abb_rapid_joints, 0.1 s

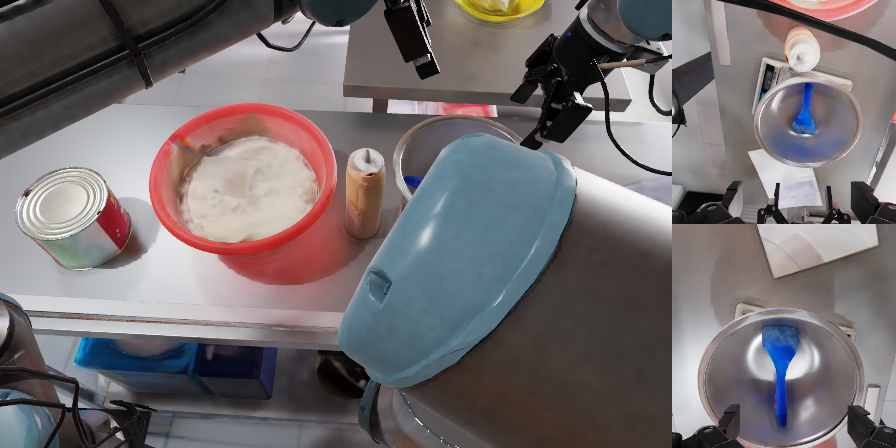R joints 61 -95 103 -89 -75 -121, 454 -323 271, -1 30 -95, -100 0 1, 87. L joints 38 -82 79 -108 -109 33, 431 -164 412, -3 -47 -88, 100 3 -5, 87. Camera -46 -83 781, 53 3 -85, 5 -100 -1
T_ROB_R: MoveAbsJ [60.5,-95.3,103.2,-88.7,-74.7,-120.7], vmax, fine, tool0;
T_ROB_R: g_MoveTo 87.5;
T_ROB_L: MoveAbsJ [38.4,-82.3,79.4,-108.3,-108.6,32.6], vmax, fine, tool0;
T_ROB_L: g_MoveTo 87.2;

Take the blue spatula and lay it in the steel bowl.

Stop;
